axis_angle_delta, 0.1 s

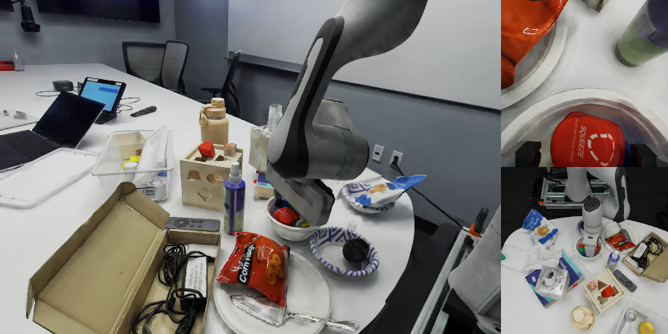R 397 99 68, 14 9 -99, 97 -24 11, 67. Camera 81 568 459, 62 -64 -44, -70 -71 6

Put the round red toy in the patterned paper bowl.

position: 0.5 0.0 -1.5; rotation: -0.79 -0.35 0.51 1.2; gripper: 6.8
